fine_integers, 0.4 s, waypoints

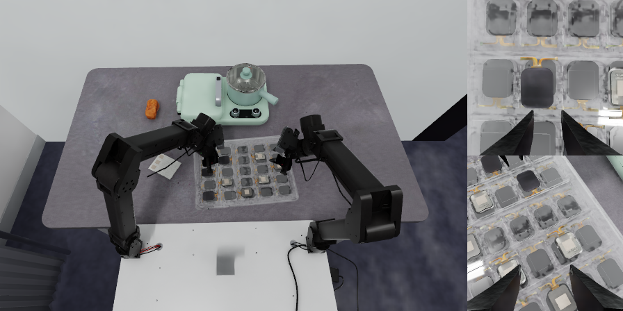R 283 -178 126, 25 57 -79, 92 -40 0, 43. L 313 28 50, 7 -40 -91, -99 -11 -3, 24. Camera -145 -11 916, 48 -3 -88, -3 -100 2
28310,-17797,12561,-22322,-14700,-7752,4316,31296,2849,4985,21104,-19085,4725,2430

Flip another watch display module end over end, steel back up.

28309,-17797,12559,-22314,-14703,-7759,4315,32381,3350,4945,20909,-18972,4479,2398
